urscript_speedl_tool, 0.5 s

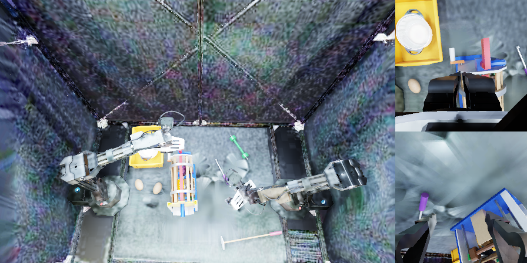R 151 1114 213, -46 87 18, -68 -20 -71, 65. L -136 965 386, 3 98 21, 100 -2 -3, 0. Camera 1236, -1 89 45, 100 1 0

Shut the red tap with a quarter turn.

speedl(in_tool([0.000, 0.000, 0.000, 0.00, 0.00, 0.00]), a=5) # right
rq_move(0) # right
speedl(in_tool([0.038, 0.019, 0.016, 0.06, 0.00, -0.08]), a=5) # left
rq_move(255) # left
